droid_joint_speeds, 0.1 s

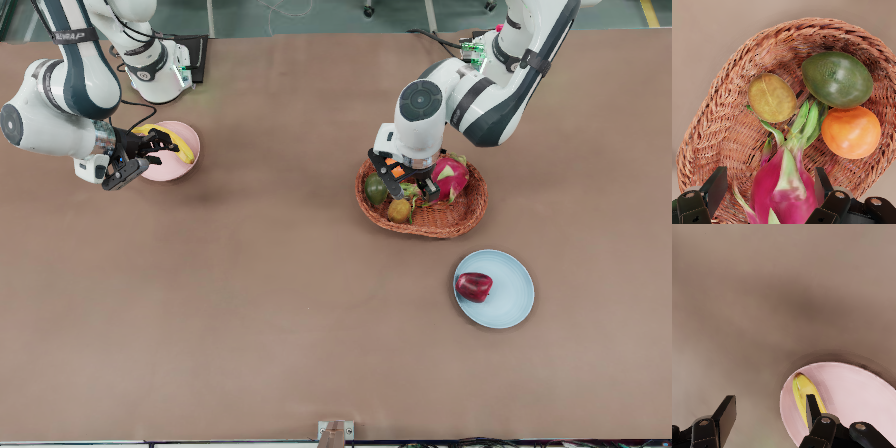R joints -23 -9 26 -149 31 117 -38, 332 -414 152, -33 37 -87, 29 -84 -47, 59. L joints -14 13 -26 -121 13 125 17, 426 214 153, -6 16 -99, -89 -45 -2, 72. Camera 862 33 1045, -35 -2 -94, 1 100 -2

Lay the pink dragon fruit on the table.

[0.00, 0.00, 0.00, 0.00, 0.00, 0.00, 0.00, 0.32, -0.01, 0.00, 0.00, 0.00, 0.03, 0.02, -0.04, 0.16]
